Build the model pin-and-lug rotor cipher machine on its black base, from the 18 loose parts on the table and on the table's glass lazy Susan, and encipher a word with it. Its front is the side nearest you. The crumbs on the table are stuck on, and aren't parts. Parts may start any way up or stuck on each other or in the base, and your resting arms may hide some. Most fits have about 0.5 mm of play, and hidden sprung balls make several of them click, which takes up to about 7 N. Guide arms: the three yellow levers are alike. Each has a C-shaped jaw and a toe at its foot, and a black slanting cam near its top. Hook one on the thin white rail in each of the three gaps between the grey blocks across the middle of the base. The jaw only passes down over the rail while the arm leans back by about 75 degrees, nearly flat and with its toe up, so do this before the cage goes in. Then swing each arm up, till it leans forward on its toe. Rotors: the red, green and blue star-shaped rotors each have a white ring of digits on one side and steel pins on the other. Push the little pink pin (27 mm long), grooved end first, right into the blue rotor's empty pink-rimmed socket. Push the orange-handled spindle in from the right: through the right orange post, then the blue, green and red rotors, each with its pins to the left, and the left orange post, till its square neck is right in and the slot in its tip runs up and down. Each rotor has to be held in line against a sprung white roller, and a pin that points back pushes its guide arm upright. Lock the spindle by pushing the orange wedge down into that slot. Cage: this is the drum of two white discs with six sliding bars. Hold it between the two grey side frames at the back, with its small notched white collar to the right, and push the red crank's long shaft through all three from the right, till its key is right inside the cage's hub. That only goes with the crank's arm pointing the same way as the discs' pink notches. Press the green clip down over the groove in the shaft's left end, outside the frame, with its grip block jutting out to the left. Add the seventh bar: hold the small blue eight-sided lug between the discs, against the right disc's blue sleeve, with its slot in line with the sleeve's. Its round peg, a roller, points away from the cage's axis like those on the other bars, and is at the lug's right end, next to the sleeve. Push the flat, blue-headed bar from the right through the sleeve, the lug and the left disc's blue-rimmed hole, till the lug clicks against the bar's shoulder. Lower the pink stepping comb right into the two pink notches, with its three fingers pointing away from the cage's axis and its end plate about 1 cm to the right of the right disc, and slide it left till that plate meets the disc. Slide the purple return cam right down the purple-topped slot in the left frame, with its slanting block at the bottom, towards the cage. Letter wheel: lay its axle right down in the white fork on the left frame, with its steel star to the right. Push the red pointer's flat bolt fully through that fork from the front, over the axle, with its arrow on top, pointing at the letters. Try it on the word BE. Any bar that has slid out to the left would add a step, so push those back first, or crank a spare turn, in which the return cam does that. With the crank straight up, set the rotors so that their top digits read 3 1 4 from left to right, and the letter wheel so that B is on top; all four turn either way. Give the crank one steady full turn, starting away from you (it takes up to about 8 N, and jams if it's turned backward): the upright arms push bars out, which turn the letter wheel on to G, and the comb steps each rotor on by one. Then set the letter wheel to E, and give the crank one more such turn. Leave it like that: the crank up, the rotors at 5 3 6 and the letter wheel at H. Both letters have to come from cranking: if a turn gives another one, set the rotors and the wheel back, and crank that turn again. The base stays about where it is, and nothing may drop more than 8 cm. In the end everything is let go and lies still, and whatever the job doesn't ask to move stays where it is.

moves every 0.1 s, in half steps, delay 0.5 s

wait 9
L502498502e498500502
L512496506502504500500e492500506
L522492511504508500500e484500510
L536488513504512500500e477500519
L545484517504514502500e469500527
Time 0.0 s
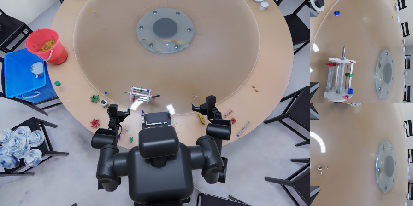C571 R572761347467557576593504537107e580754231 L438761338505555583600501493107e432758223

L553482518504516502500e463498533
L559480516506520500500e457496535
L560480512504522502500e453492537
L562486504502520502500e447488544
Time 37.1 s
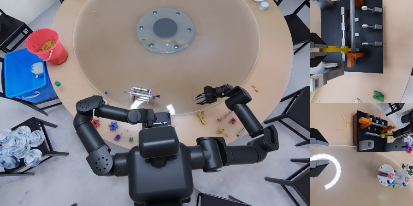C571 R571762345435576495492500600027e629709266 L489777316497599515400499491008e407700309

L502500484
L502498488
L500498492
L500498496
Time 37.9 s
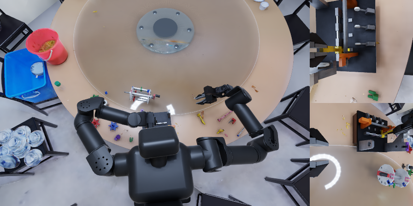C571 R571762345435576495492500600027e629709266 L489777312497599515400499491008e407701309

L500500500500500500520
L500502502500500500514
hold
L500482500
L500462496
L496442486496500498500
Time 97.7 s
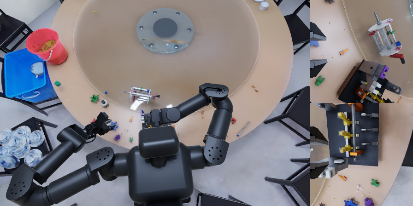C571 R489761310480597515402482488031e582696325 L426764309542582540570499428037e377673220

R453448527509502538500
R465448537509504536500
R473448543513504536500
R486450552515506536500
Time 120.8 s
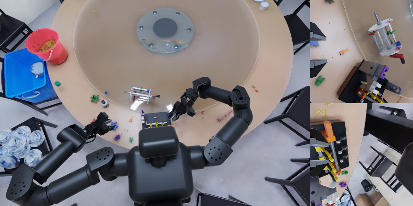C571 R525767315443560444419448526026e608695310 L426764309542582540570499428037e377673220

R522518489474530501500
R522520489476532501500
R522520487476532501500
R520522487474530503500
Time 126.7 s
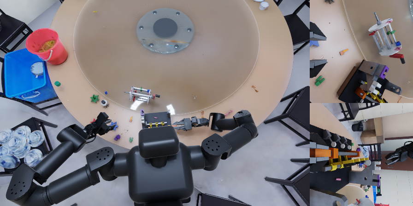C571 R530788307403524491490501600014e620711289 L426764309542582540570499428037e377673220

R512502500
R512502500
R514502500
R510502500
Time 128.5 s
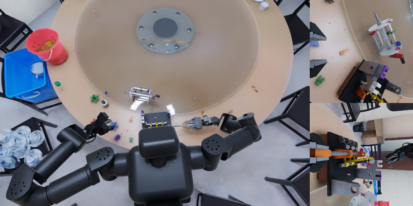C571 R550788308403524491490501600014e622711285 L426764309542582540570499428037e377673220

R514502502
R518500501
R520500501e506502486
R516500502e506502486
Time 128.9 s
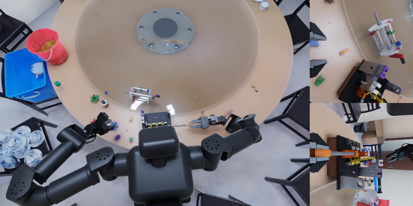C571 R561788309403524491490501600014e623711284 L426764309542582540570499428037e377673220

R512500502
R508500502
R508500502
R510500502
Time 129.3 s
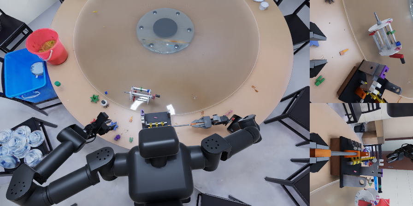C571 R565788310403524491490501600014e623712283 L426764309542582540570499428037e377673220

R510500502
R506500502
hold
hold
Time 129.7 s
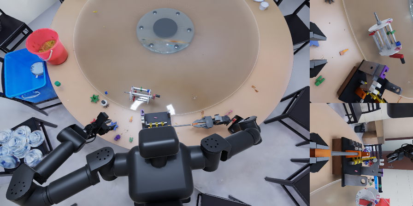C571 R568789310403524491491501600014e623713282 L426764309542582540570499428037e377673220

hold
hold
L492504516502500492540
L487510534504498486540
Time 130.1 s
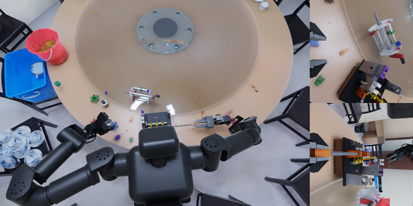C571 R570789310403524491491501600014e623713281 L426764309542582540570499428037e377673220

L475522549505498482540
L472526555507500476538
L471524545505498482527
L467532539506498484514
L465538541509500480500
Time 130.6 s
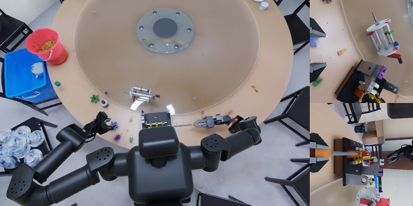C571 R570789310403524491491501600014e623713281 L425764311545579541570497428059e376674221

L457548541509500480500
L473534521504500490500
L472540511506502492500
L466550513512506486500
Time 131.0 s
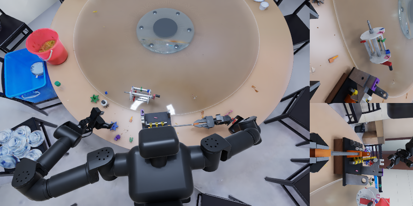C571 R570789310403524491491501600014e623713281 L420768322556569545569491428105e373680228

L458570507510504486500
L474546501504502492500
L482550485504506496500
L479556477512510494500
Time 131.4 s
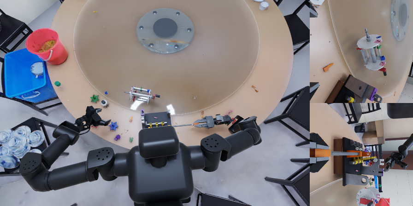C571 R570789310403524491491501600014e623713281 L414774329564559549567488426106e371687236

L477576465510510494500
L483550474504506498500
L495546466504508500500
L501546458510512498500
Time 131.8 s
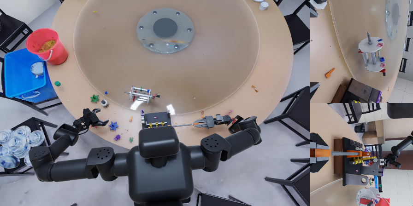C571 R570789310403524491491501600014e623713281 L409783331571549550563488423106e371696245

L504560446506514498500
L501542460502508500500
L507534470502506502500
L513526476504508500500
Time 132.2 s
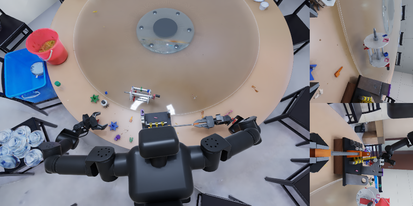C571 R570789310403524491491501600014e623713281 L405793326576542549557492418106e374706252

L515526478502506500500
L511520482500504502500
L510516484500504500500
L508512488502504500500
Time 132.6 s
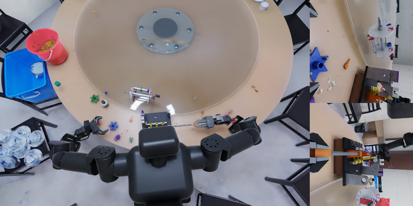C571 R570789310403524491491501600014e623713281 L406801319580539546551496414106e377716255

L508512488
L504510490500502500500
L506510490
L506510492502502500500
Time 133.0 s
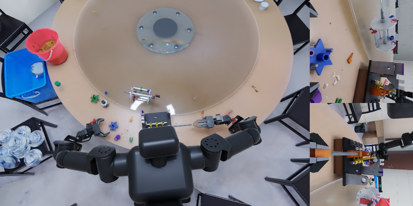C571 R570789310403524491491501600014e623713281 L409805315582538543547498412106e379720256

L506508492
L502506494
hold
hold
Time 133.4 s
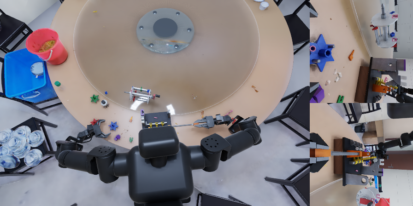C571 R570789310403524491491501600014e623713281 L410807313583537542546499411106e381723256

hold
hold
L512506506500502500500
L520510511
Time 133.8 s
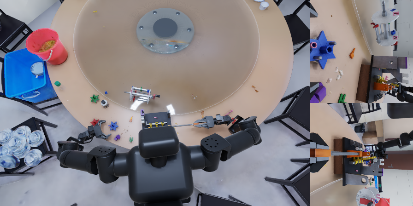C571 R570789310403524491491501600014e623713281 L411808312583537542545499411106e382724256

L520508515
L514506512
L514506508
L512504508
L510504506
L510504506
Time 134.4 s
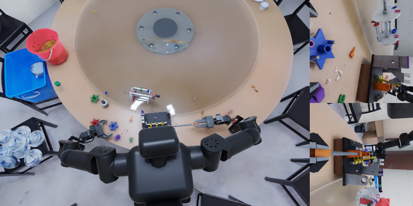C571 R570789310403524491491501600014e623713281 L414810313583537541544499410106e382725257

L512506506
L510504506
L506502502
hold
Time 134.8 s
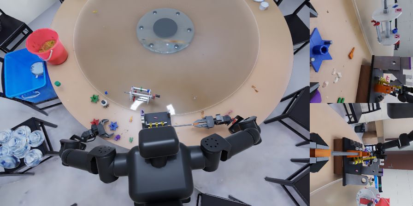C571 R570789310403524491491501600014e623713281 L416811315583537541544499410106e383726258

hold
hold
L502500500500502500460
L500500500500502500460
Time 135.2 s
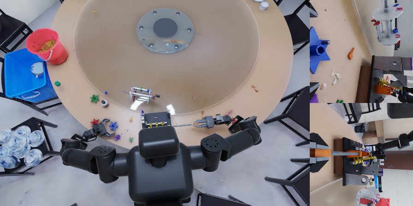C571 R570789310403524491491501600014e623713281 L418812316583537541544500410106e383727259

L500500500500500500460
L498500500500500500460
L500500498500500500460
L498500500500500500460
hold
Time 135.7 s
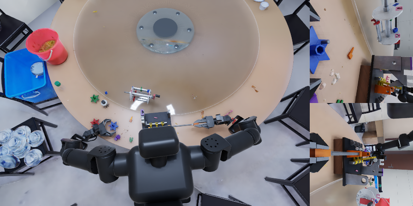C571 R570789310403524491491501600014e623713281 L418812316584537540544499410090e384727259

hold
hold
hold
L500480500
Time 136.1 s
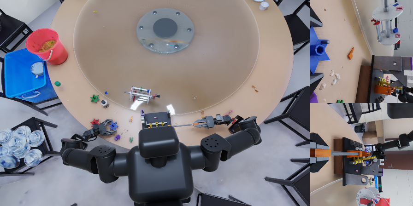C571 R570789310403524491491501600014e623713281 L418812316584537540544499410083e383727259

L502458500
L514432506508506502490
L534416507516516502490
L550410512524522501490
L559410516528524503490
L563416516528526503490
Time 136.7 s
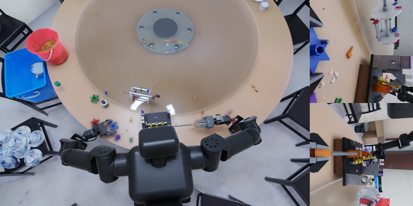C571 R570789310403524491491501600014e623713281 L418809315584537540543499410083e382724258

L561422516530526501490
L560428514530526501490
L560430512530524503490
L558434512530524503490
